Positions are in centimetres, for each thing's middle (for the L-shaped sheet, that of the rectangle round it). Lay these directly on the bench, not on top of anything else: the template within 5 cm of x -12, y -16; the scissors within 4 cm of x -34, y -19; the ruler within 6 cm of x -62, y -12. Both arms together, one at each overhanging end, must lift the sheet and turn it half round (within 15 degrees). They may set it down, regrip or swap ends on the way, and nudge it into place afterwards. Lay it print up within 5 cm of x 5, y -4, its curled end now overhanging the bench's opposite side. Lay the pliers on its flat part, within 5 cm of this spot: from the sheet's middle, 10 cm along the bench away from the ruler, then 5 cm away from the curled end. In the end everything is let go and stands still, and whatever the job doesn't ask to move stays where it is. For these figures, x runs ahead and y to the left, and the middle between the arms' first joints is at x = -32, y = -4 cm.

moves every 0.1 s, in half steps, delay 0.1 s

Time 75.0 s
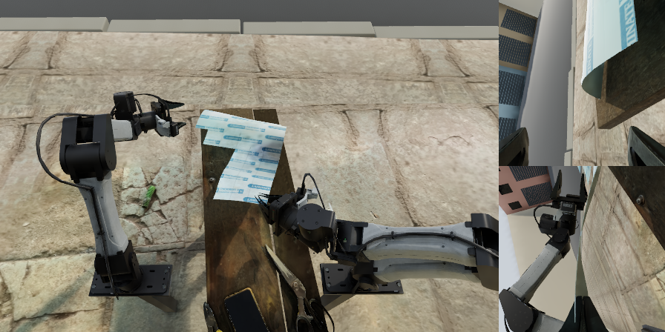C558 R502674336430523568501595469001 L443697426583527549497590456066

L515512517515508509500
L515512517513508509500
L518512519515508509500
L515510515511506507500
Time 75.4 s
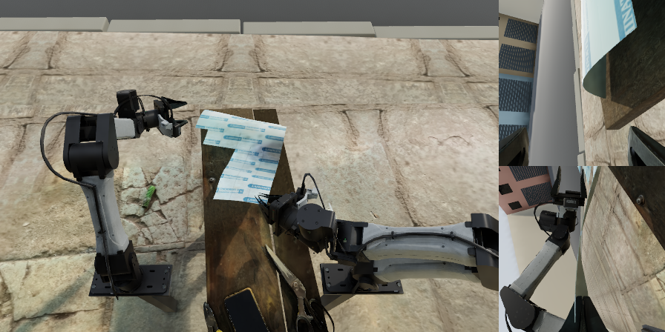C558 R502674336430523568501595469001 L444698428583527549492592463066

L513510509504506504500
L509508507
L506506506
L508508503
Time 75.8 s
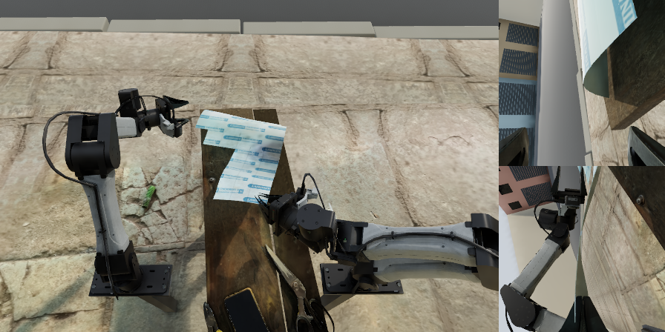C558 R502674336430523568501595469001 L445698429583527548489593466066

L508508503
L508506501
L506502500
hold
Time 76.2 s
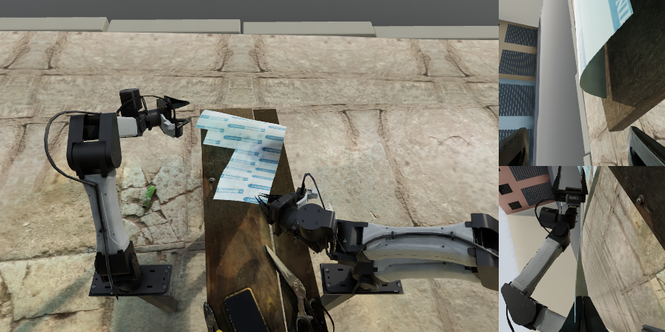C558 R502674336430523568501595469001 L445699429583528548489593465066

hold
hold
hold
hold
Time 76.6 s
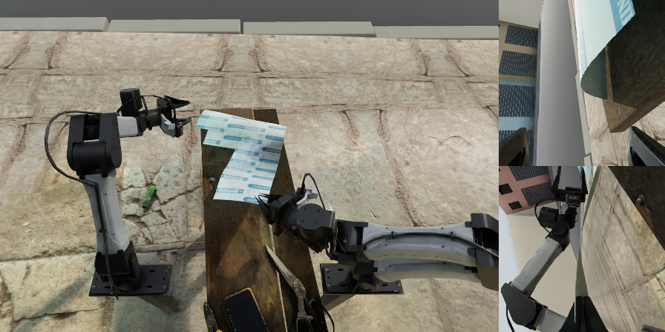C558 R502674336430523568501595469001 L446699429584528547489593465066

L514504505
L529508512
L544514519
L552516526
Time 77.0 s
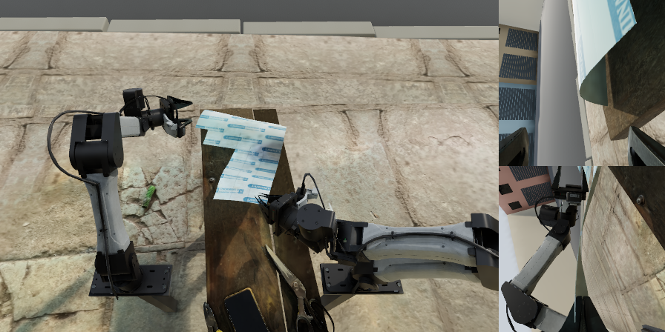C558 R502674336430523568501595469001 L450700430585527545488593466066

L532512522498494500500
L527508516498492500500
L523504512498490500500
L517504511496490500500
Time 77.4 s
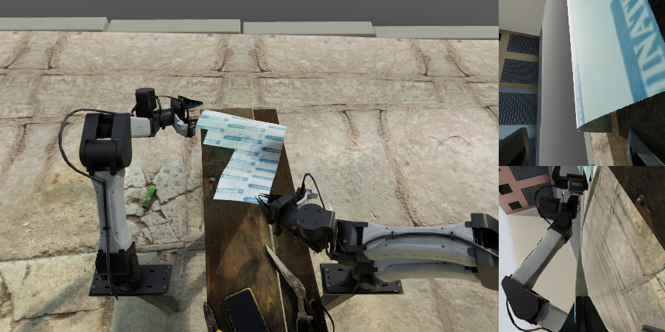C558 R502674336430523568501595469001 L456702432586526545488594468066

L520510504494492500500
L516510505494492500500
L514510503496492500500
L512510503496492500500
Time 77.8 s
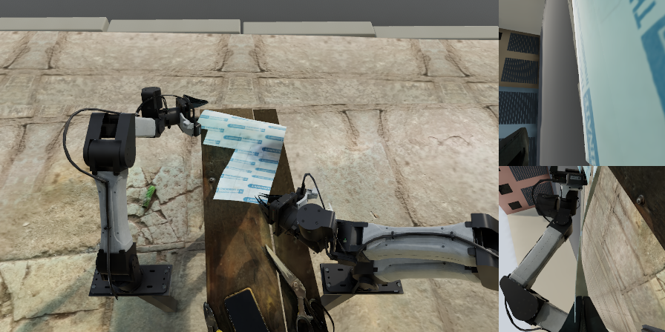C558 R502674336430523568501595469001 L461701432585526545488594467066

L512512501496492500500
L510514499494492500500
L510518497492492501500
L510518497492492501500
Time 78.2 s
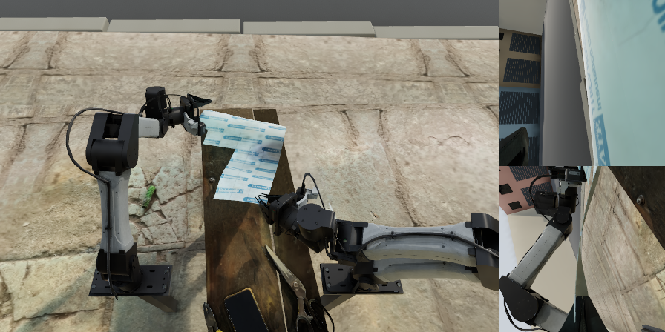C558 R502674336430523568501595469001 L464701433585526545488594468066

L504518498494492500500
L498518496494492500500
L494520496492492501500
L492522495492494501500
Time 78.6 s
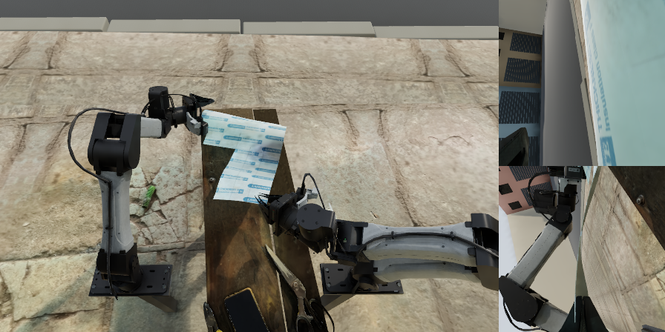C558 R502674336430523568501595469001 L466700433585526546488594469066

L492520495492494501460
L492520495492494501460
L494516496494494500460
L496508498498496500473
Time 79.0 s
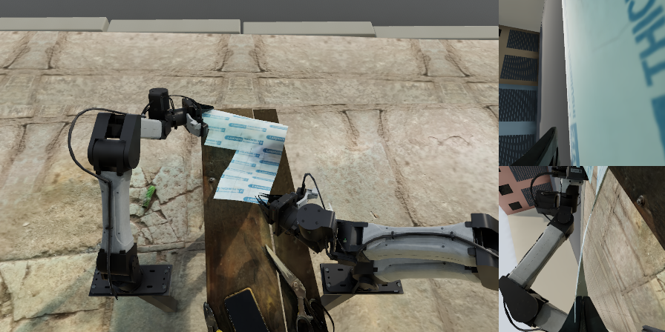C558 R502674337430523568501595469001 L465702432584527546489593466020

L496502502500498500488
L496504502
L498502502
hold
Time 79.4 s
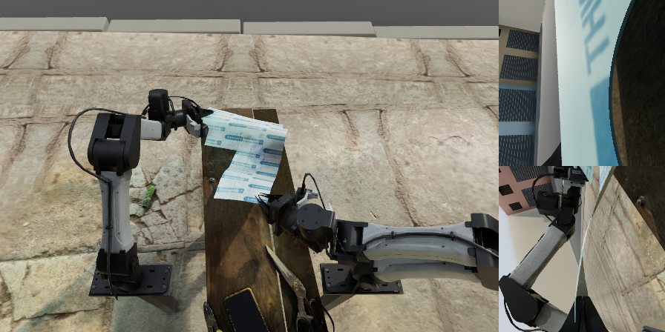C558 R502673337430523568501595469001 L465703432585527546489593466003

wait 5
R508502503502500498506 L494490502494494502506
R517504507504502496500 L492480505490492503500
R535510513506504494500 L484454505482484505500
R554518524507508489500 L479418510478478506500
R569530533509510487500 L469394512482468505500
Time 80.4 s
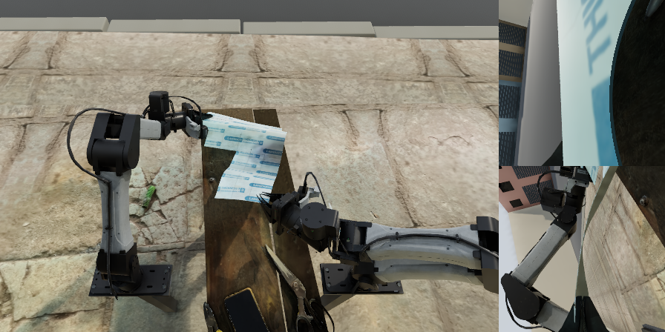C558 R505671337429521567501596471001 L464706429582536544488586451004

R576542542509512483500 L463384515488464505500
R580550546507508481500 L460402503494460500500
R576550544505500482500 L459422487498460498500
R571552541503494482500 L460446473498458496500
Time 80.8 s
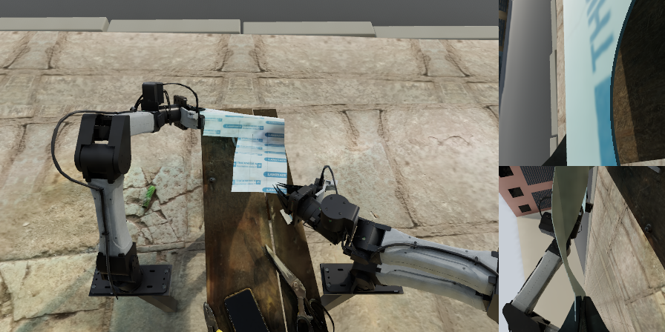C558 R515671344433518572500597476002 L458697430572543555493583444004

R563554537501488482500 L461454469500460494500
R557556534501484484500 L465448465502462494500
R551556530499480486500 L469444462504464494500
R547554530499480486500 L477442458506466494500
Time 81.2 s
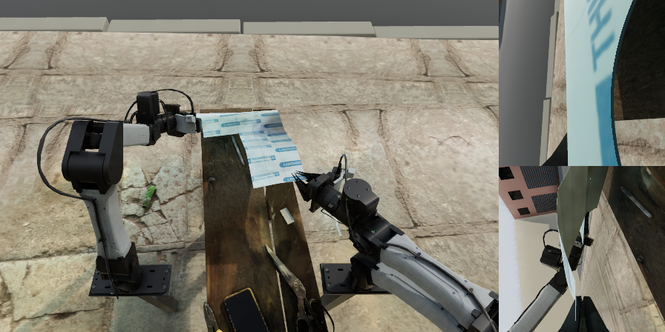C558 R528674354434519573504598479002 L450698424556547568506580440004

R545552531499480488500 L484444455508466493500
R541548533501478490500 L490448449508468493500
R541542535501480490500 L494452446506468494500
R539534539503480492500 L496454446506466494500
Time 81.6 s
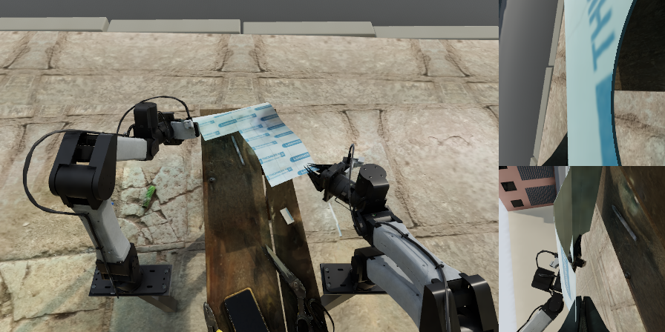C558 R538682364431524568509597476002 L444697414537549579519579442004

R538514547509482493500 L500452446508466493500
R534502555514482495500 L504452444509466491500
R530506554514482495500 L507454441509464491500
R524510556512484495500 L507458437509464491500
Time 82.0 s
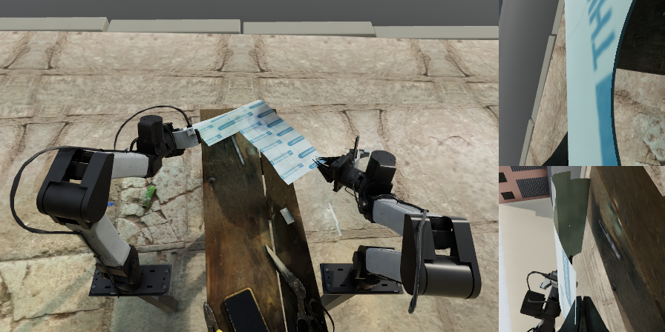C558 R545685373428524566512597478002 L442696405521550584529579446004

R519514559512484495500 L507462435509462491500
R511516561512484495500 L505468431511460493500
R505520562512484495500 L504474427511460493500
R499522564512486495500 L504480425509458493500
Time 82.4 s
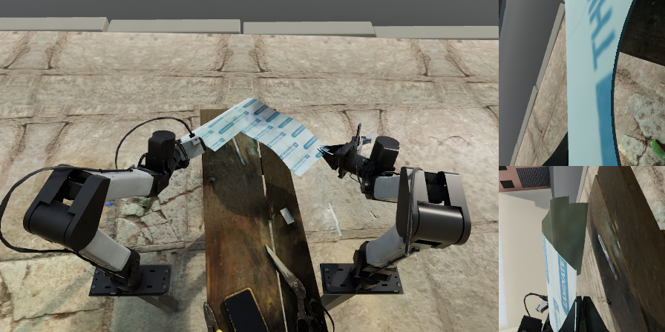C558 R549688384425522562514597482002 L442695393502548588539580455004

R499524566511488493500 L506480427509458493500
R497524568513490493500 L510480429511456493500
R496524571515492491500 L512482429511456493500
R490524571513492491500 L517482430513454493500
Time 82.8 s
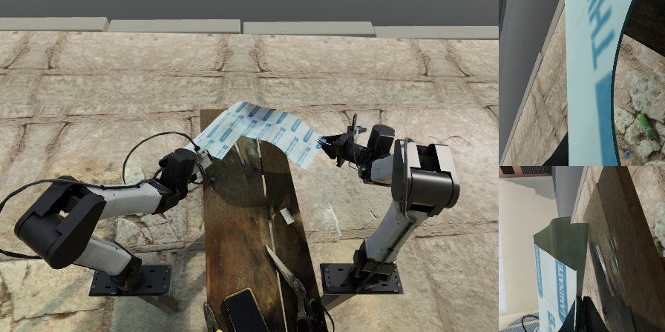C558 R549692396421520558515598486002 L444697380482548586546581464004

R486526571513494491500 L521476436515454491500
R483528570511494493500 L534474443519452486500
R481532570509496493500 L546480448521454482500
R477528570511496493500 L559484453524454474500
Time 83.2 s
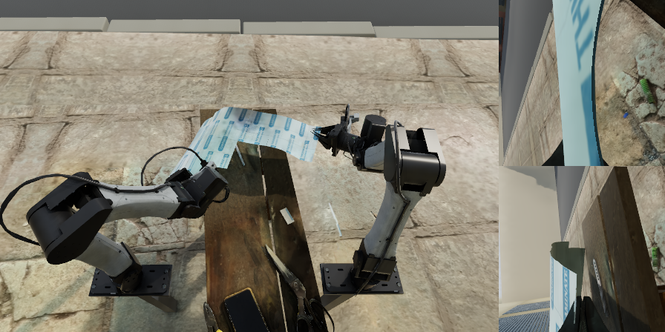C558 R547696407418519554517598491002 L445698366458546578543586473004

R475524568513496493500 L569488454529452466500
R475524566516496495500 L579496458531452459500
R473526562514496495500 L581506458533452455500
R472540550508492497500 L571520462529458458500
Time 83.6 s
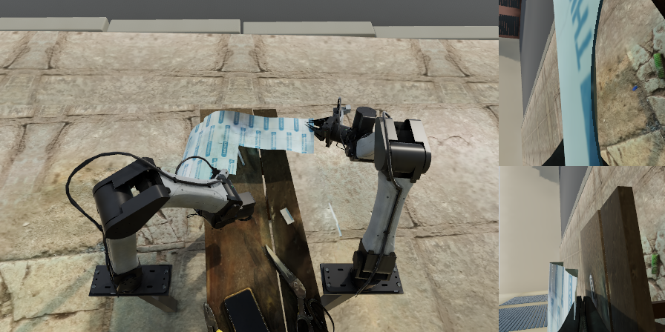C558 R543699420416516551518598499002 L453697356438538569541590487004

R473550536502490500500 L560528467525464466500
R480562522496486504500 L544534476518474476500
R485564511494486504500 L533534483513480485500
R488554505492488505500 L523522490509486489500
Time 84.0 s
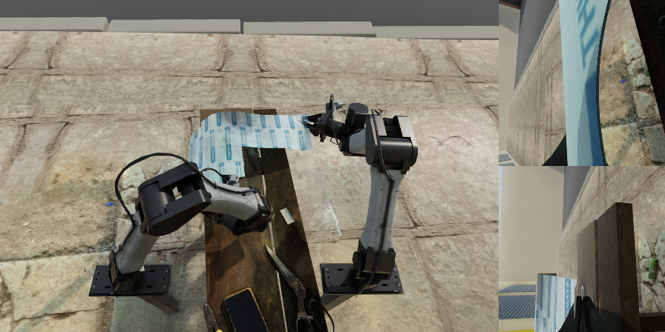C558 R540706425412514545518598504002 L459703351431537563548588500004

R492546501492490505500 L519516492508490493500
R492538501494490504500 L520512494506494494500
R494538498494490504500 L518512495506494496500
R496538498492492503500 L518508495506496498500
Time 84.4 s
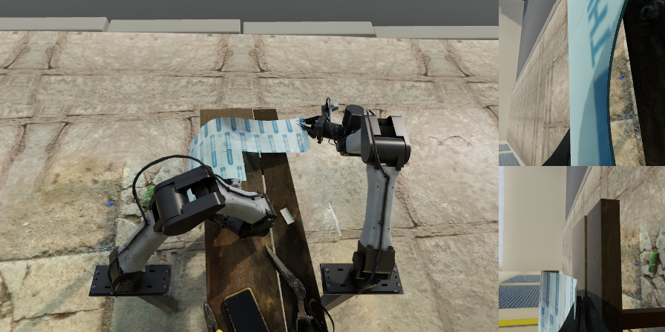C558 R539710427410513541516599504002 L460707350429536561547588503004

R498536496492492503500 L518506495506496498500
R498536496492494503500 L518506497504498496500
R498538496492494503500 L518506497504498496500
R498538496492494503500 L518504497
